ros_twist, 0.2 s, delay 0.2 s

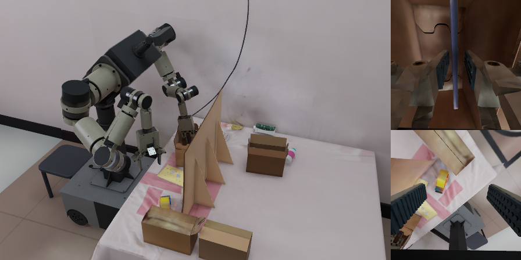R 329 -438 382, -1 -1 -100, -69 -72 2, 76. L 291 144 95, 17 6 -98, 96 20 18, 21. Camera 886 -1413 1325, -28 78 -56, 94 34 0

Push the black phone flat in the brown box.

right_twist: {linear: {x: 0.000, y: 0.000, z: 0.000}, angular: {x: 0.00, y: 0.00, z: 0.00}}
right_gripper: {position: 0.076}
left_twist: {linear: {x: -0.056, y: -0.010, z: -0.008}, angular: {x: -0.08, y: 0.45, z: 0.00}}
left_gripper: {position: 0.020}
